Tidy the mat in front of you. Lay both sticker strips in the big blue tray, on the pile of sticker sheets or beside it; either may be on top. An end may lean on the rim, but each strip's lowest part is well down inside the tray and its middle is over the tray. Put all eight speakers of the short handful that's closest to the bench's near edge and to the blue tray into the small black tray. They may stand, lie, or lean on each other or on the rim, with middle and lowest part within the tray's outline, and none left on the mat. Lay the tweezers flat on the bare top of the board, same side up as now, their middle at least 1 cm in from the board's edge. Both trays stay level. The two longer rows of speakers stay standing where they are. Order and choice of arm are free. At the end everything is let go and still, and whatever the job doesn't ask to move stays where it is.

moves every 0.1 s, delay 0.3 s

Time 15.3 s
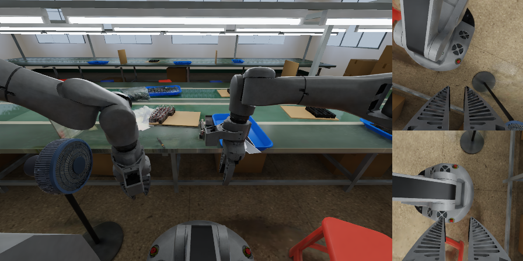C531 R525624351494600497492503600054e597541312 L448628337492599515409500458031e397491289 E500530

R495499495502500498506 L500501502
R495500492501500498500 L501501502
R496500493501499498500e492481506 L501501502
R496498498 L501502501
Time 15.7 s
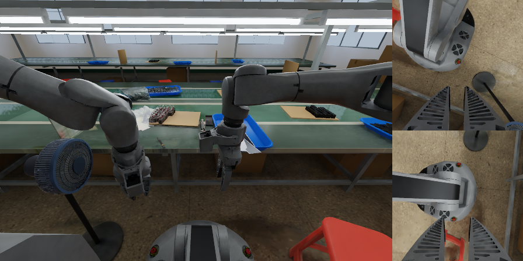C531 R523624346498600497490503599057e594537315 L448629337492599515410500457031e399490290 E500530

R496496501502499499500 L501502501
R497499498 L501502501e504495501
R497499498501500498500 Le504495501
R498499500e492485504 L500499502
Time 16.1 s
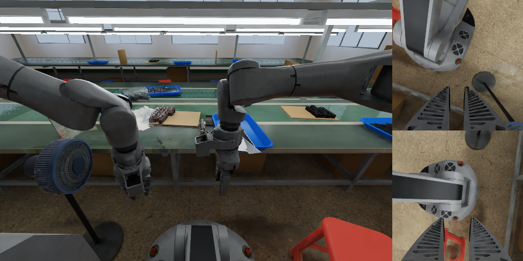C531 R521624342500600497489503599059e592533316 L448629337492599515410500457031e399490290 E500530

R498497505 L500500502
R498498505
R498500503
R498500502
